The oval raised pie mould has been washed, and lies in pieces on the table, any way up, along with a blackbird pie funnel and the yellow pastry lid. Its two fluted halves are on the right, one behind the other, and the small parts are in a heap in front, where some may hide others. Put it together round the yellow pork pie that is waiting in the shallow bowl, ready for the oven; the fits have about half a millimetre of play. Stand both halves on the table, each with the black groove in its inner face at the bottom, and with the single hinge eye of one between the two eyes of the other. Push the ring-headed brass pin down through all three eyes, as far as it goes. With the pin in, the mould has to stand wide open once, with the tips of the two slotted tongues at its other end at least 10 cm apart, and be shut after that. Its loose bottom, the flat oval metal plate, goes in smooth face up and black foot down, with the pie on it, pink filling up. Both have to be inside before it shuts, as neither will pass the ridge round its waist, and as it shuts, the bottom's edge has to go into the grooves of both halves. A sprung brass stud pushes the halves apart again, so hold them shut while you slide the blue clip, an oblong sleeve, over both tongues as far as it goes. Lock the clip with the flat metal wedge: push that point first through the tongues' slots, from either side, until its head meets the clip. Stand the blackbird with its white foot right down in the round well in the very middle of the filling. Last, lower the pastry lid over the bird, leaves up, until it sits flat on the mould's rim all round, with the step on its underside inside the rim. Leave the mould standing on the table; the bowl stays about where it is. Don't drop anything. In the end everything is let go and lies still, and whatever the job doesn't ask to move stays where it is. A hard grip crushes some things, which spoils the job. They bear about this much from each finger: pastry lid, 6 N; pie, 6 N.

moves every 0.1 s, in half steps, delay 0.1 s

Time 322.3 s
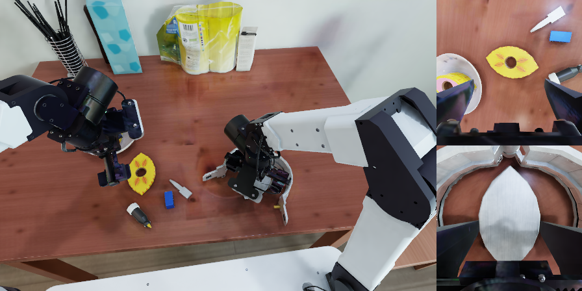C554 R527654334510599513586498448076 L449616329508594534470470590083

R502504502
R500504502
R502504502
hold
R500500500
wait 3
R500500500500500500514 L488508517500484496500
R500500500500500500513 L476516534501468492500
R500500500500500500512 L467524545501458490500
L469526545499456490500
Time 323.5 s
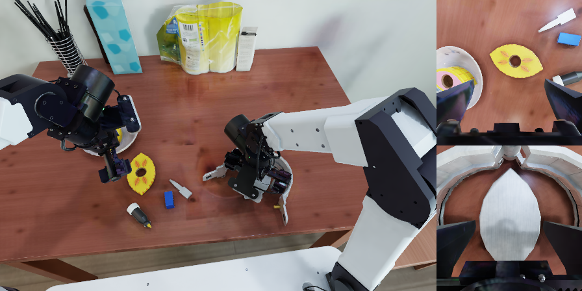C554 R528654335510598514586498448088 L445617334507593535455471585083

R499472494 L469524545499456490500
R497446490 L469524547501456488500
R511428487500506502500 L469520543503458490500
R528430483500512504500 L473520539501462490500
R534442484498512504500 L478516532501470492500
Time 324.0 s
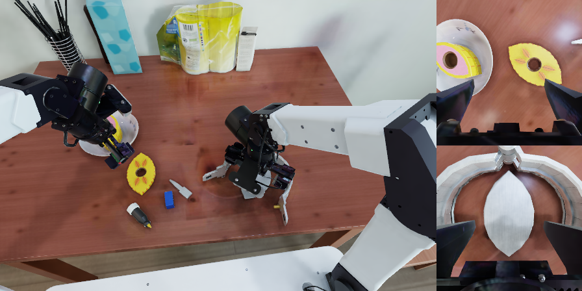C554 R530643333510598515584500446088 L438623343503593536428477565083

R540450484497516506500 L479516530501470494500
R550452483499520508500 L481514530501472494500
R559450480501522508500 L476516532501470494500
R538470484499514506500 L483512522502480496500
R538474484499514506500 L483512522502480496500
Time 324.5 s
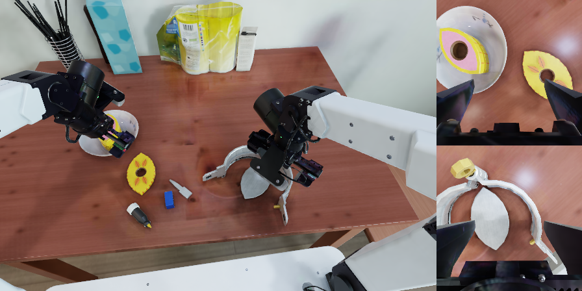C554 R541632331508599515575504434088 L434626348501593537415482549083

R548468485501518508500 L481514526500476496500
R562456483503522508500 L474518531501470494500
R538472486499512506500 L481512522500478498500
R538476484499512506500 L481512522500478498500
R550470485503516506500 L479514526500476496500
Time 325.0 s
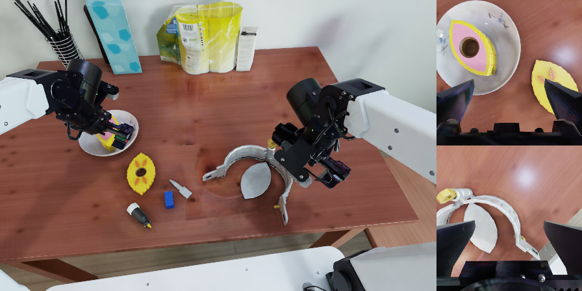C554 R551626328505599515565508425088 L431628353499593537407485534083

R564462483505522507500 L473520529501470494500
R540476486504512504500 L480514520500480498500
R538478486504512504500 L482512520500480498500
R552474488505516507500 L479514526500476496500
R566468483507522507500 L473520529500470496500
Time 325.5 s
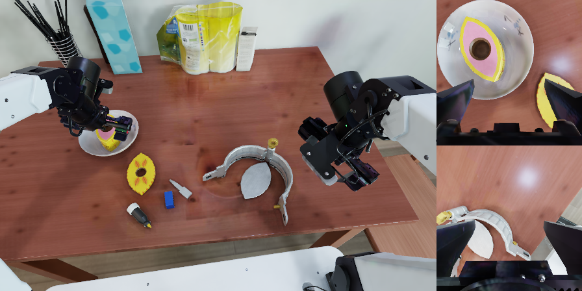C554 R565620325505598518551513415088 L427630358497593536402490517083

R540478488506512505500 L480516520500478498500
R538480488506512505500 L480514520500480498500
R552478488508516505500 L477514526500476496500
R568472485510522503500 L473520529498470496500
R539480490506512503500 L482516518498480498500
